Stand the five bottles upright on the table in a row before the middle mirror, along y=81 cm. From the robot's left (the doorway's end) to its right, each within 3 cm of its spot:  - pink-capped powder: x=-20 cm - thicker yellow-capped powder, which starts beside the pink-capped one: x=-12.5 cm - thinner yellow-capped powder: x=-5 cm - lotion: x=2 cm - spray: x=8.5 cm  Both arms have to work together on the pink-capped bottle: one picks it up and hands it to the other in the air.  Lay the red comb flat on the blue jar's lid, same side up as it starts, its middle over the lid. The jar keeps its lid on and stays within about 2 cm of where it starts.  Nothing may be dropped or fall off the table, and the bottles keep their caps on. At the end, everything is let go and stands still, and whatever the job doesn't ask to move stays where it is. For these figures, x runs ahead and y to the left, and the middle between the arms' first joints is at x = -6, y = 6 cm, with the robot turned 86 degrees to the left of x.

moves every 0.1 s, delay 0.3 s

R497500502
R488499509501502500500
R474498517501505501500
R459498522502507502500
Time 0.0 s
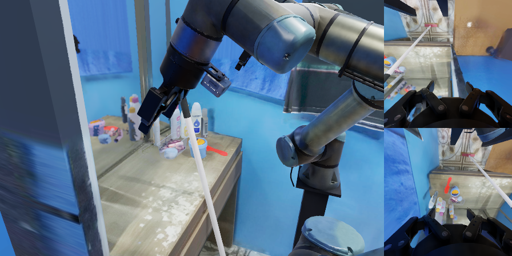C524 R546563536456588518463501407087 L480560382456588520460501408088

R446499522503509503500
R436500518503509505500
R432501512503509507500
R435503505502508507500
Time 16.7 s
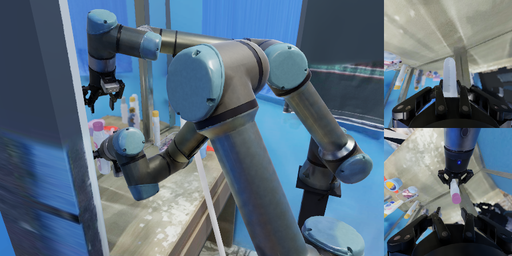C524 R424583470476591535418500443060 L419623466448550570420500440039

R508502513500495500500 L495512490500496500490
R508502512500495500500 L495512489500496500490
R509502512500495500500 L495512489500496500490
R509502512500494500500 L495512489500496500490
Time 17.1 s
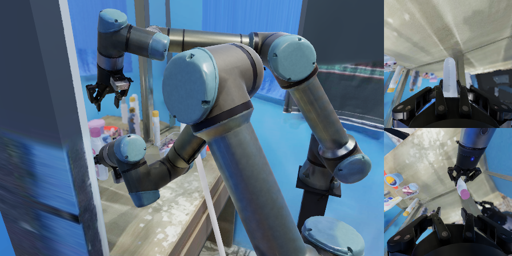C524 R427583475473591533423500436060 L418627463445550567423500437039

R509501513500494500500 L495512490500495499490
R509502513500494500500 L495512490500495499490
R509502513500495500500 L495512490500496500490
R508502512500495500500 L495512490499496500490
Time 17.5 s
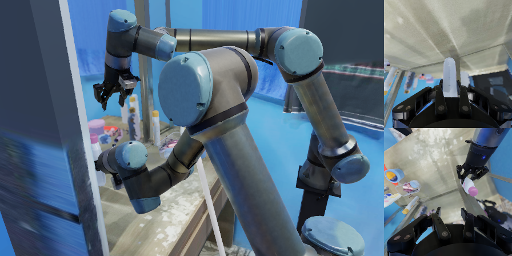C524 R431584479471591531427500431060 L416631459441550564426500433039

R508502512500495499500 L495512489499496500490
R508502513500494499500 L496512489500496500490
R509502513500494500500 L496512490500496500490
R509502513500494500500 L495512490500496500490
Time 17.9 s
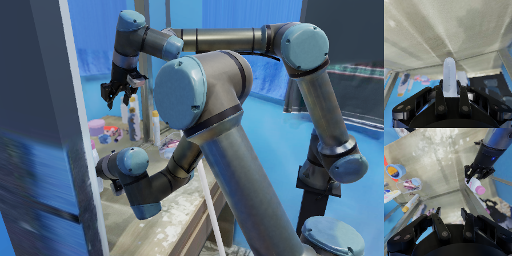C524 R434584483469591529432500426060 L414635456438550561430500429039

R509502512500495500500 L495512490500496500490
R508502512500495500500 L496513491500496500490
R509502512500494500500 L496514491500496500490
R509502513500494500500 L498512494
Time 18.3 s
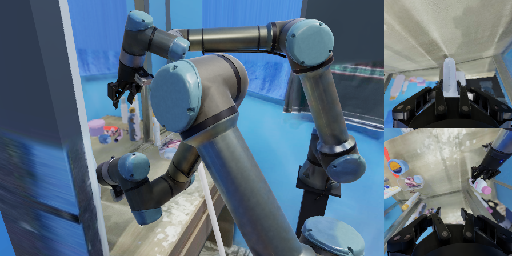C524 R437585487467591526438500421060 L412639452435550557434500425039

R509502513500494500500 L499510497
R508502512500495500500 L500505498500500500520
R508502512500495500500 L500503499500500500520
R509502512500495500500 L500500499500500500520
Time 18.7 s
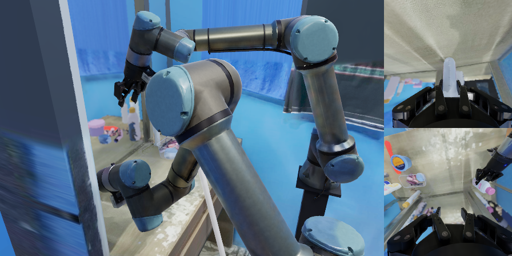C524 R440585491465591524444500417060 L411644450433550555437500423039

R509502513500494500500 L501501499500500500513
R509502512500494500500 L504497497
R508502513500494500500 L507494494
R509502512500495500500 L509491492
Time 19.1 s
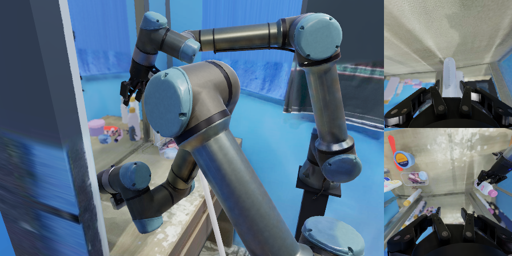C524 R443585495464591521450500414060 L411645449433550555437500423059

R509502513500494500500 L509490492
R509500512500494500500 L510489493
R508499512500494500500 L509490493
R505499508500497500500 L506493495
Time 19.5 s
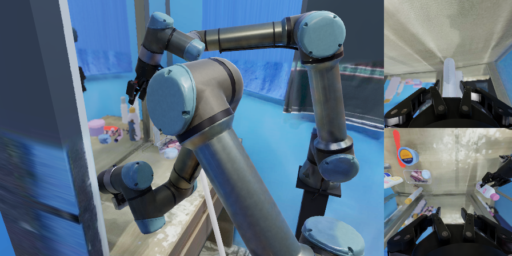C524 R447586499462591519456500410060 L413643448433550555437500423059

R505498508500497500500 L506493495
R506495508500496500500 L507492494
R507492510500495500500 L510490492500500500508
R507491509500495499500 L509490492500500500508
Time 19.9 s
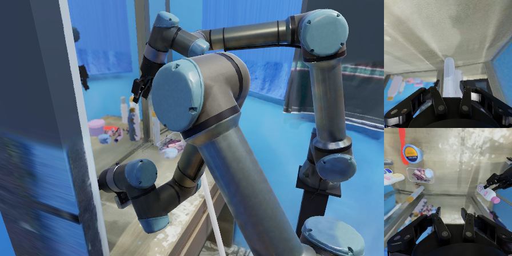C524 R449585503461591516462500408060 L416640445433550555437500423059

R506490509500496499500 L510490492500500500508
R505488508500496500500 L509490492
R505488508500496501500 L510490492
R505488508500496500500 L509490492
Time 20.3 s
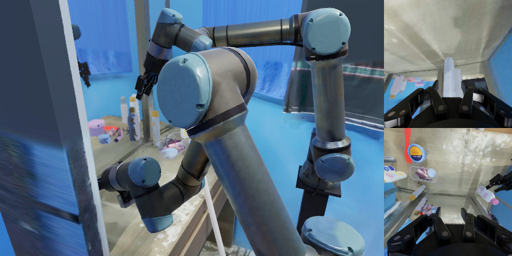C524 R452583506461591514467500405060 L419637443433550555437500423067

R503493506 L506494495
R501497503 L503497498
hold
hold
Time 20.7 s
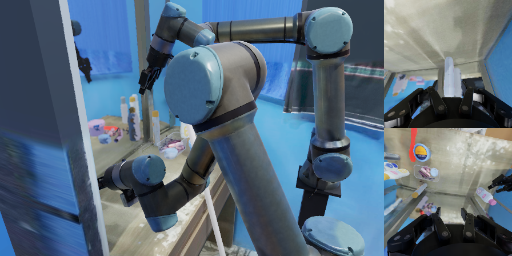C524 R454578508460591512472500404060 L422634440433550555437500423067

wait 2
R501504511500502501500
R506516536501508502500
R516532571502516504500
R531545600503523505500
R548552616504528506500
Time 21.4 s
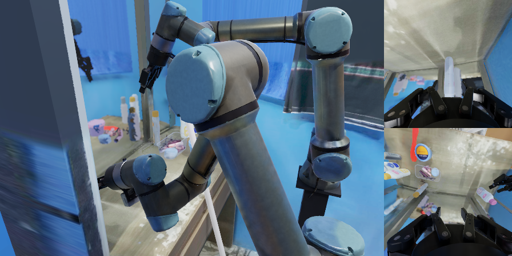C524 R454579511459591512471500404060 L422634440433550555437500423067

R564555617504530506500
R574552607505530506500
R576546589504527505500
R566535566504522504500
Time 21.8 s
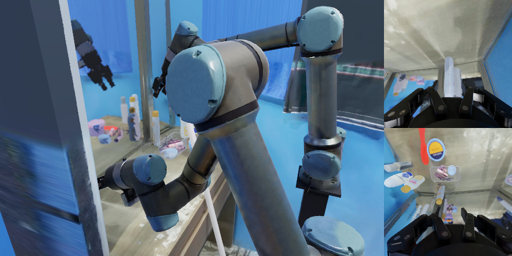C524 R466595547459587528445501417060 L422634440433550555437500423067

R545522540502515503500
R521510517501507502500
R506503504
hold
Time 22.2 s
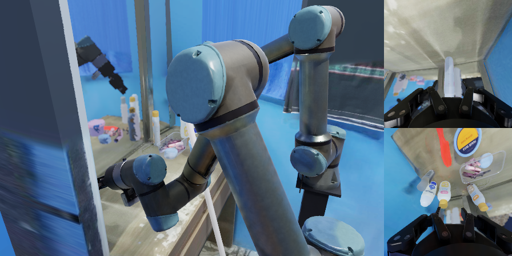C524 R491610577466583545421500438060 L422634440433550555437500423067

hold
hold
R498505503
R495509505
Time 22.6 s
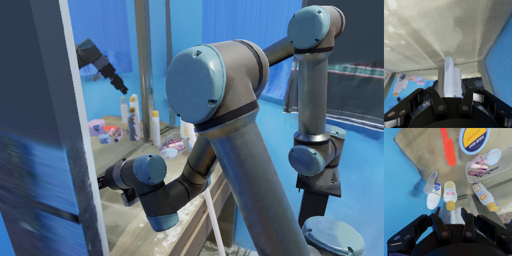C524 R494612580466582546419500442060 L422634440433550555437500423067

R494513507
R493513508
R493513508
R493513508
R494513508
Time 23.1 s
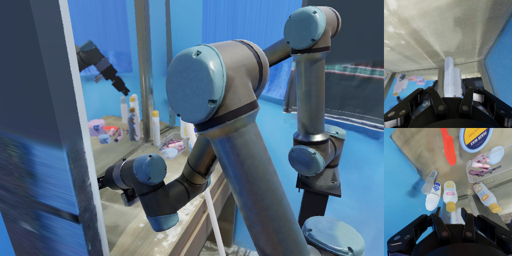C524 R493615582466582546419500442060 L422634440433550555437500423067

R494513508
R495509505
R495508505
R495509505
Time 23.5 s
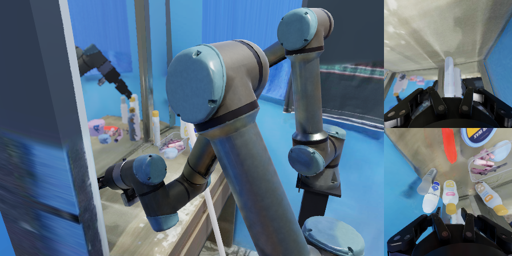C524 R491619584466582546419500442060 L422634440433550555437500423067

R495509505
R497506503500500500460
R499502502500500500460
R499501501500500499460
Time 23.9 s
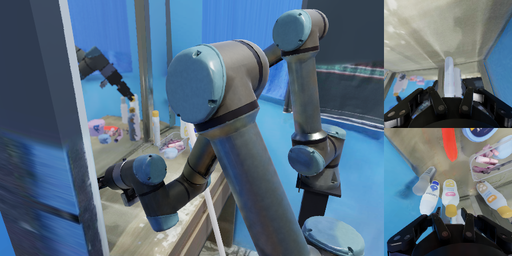C524 R489622586466582546419500442060 L422634440433550555437500423067

R500501501500500499460
R499501501500500499460
R499502500500500500460
R498497500
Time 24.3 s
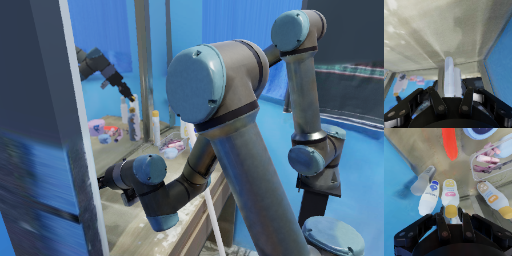C524 R489623587467582546419500442043 L422634440433550555437500423067

R496493499
R495489499
R495487499
R496487499
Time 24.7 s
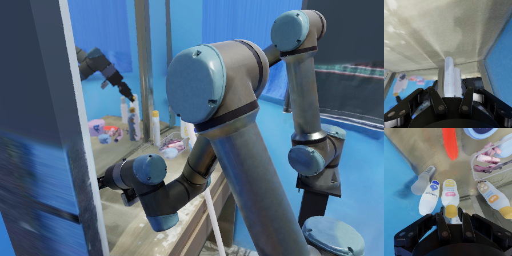C524 R489622587467582546419500442042 L422634440433550555437500423067

R495487499
R495486499
R495486499
R497491499
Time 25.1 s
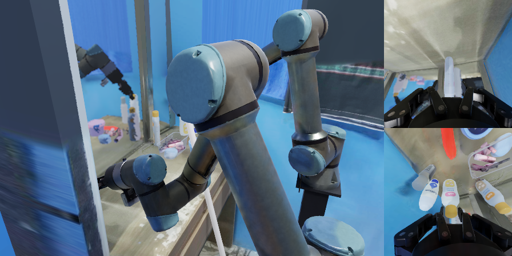C524 R488618586467582546419500442042 L422634440433550555437500423067

R498496500
hold
hold
hold
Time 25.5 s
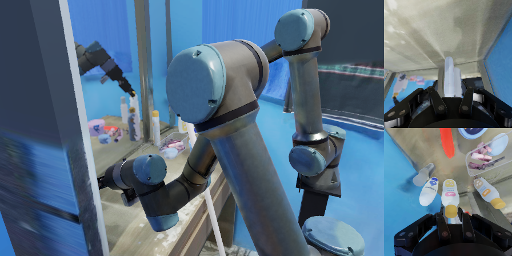C524 R486615586467582546419500442042 L422634440433550555437500423067

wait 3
R491491492500495500490
R472468471499483500490
R452437442499469499490
R445415421500460500490
R454415417501461501490
R472438438501472501490
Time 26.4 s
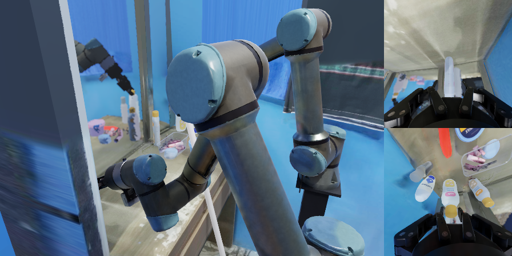C524 R480608580462583541427500432042 L422634440433550555437500423067

R488469469500487501490
R498492492500497500490
hold
hold
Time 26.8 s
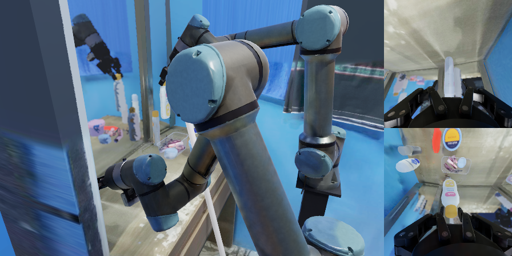C524 R465582554448582522461500408042 L422634440433550555437500423067

hold
hold
R492504492500496500490
R471513472500486499490
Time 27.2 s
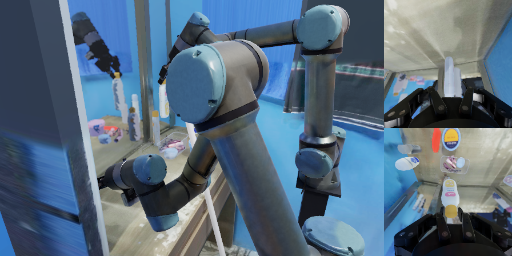C524 R465581554447582522462500408042 L422634440433550555437500423067

R442526441500473498490
R420540410500461497490
R411551383500453497490
R442536418500468498490
R448539409499468500490
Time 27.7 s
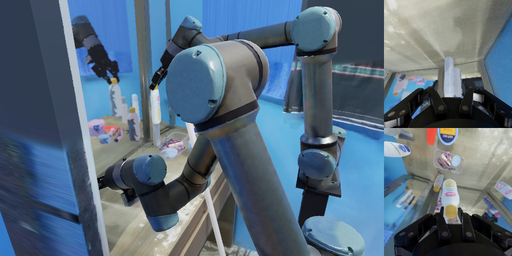C524 R452586540445583510483500401042 L422634440433550555437500423067

R452544395499465501490
R459539406499469501490
R472535417499474501490
R479532426499477502490
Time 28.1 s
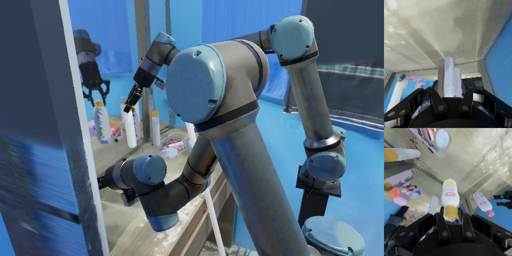C524 R429601505448584484529500404042 L422634440433550555437500423067

R479532423499476502490
R492516466499489501490
R498505492
hold
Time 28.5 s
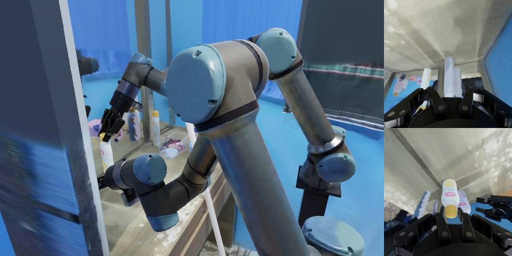C524 R418614472455582465561500421042 L422634440433550555437500423067

R499502500
R499502500
hold
hold
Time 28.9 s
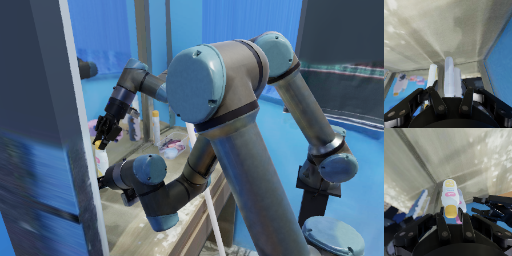C524 R417617466457582462566500425042 L422634440433550555437500423067

hold
R500506500
R500510500
R501513500
R501514500
R501512500
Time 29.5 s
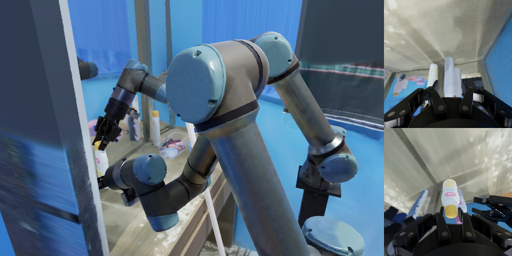C524 R416618466457582462566500425042 L422634440433550555437500423067

R500510500
R500505500500500500520
R501503500500500500520
R501502500500500500520
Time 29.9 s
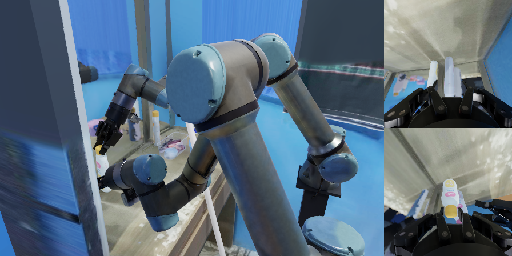C524 R416622466457582462566500425042 L422634440433550555437500423067

R501501500500500499515
R503496503
R506491505
R508487506
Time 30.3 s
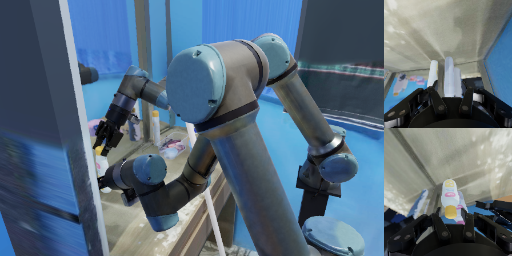C524 R416623466457582462566500425061 L422634440433550555437500423067

R508485506
R507486506500500501508
R507486506500500501508
R508486506500500500508
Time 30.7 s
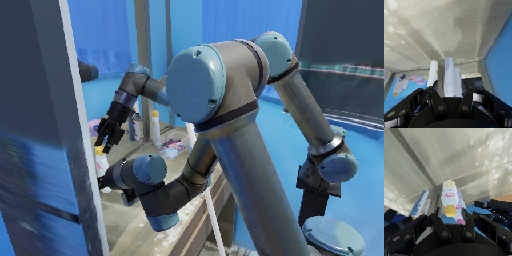C524 R418620468457582462566499424062 L422634440433550555437500423067

R508486506
R505491504
R502494502
hold
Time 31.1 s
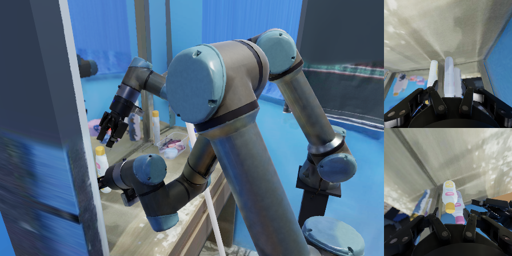C524 R421616470457582462565499424070 L422634440433550555437500423067

hold
hold
hold
hold
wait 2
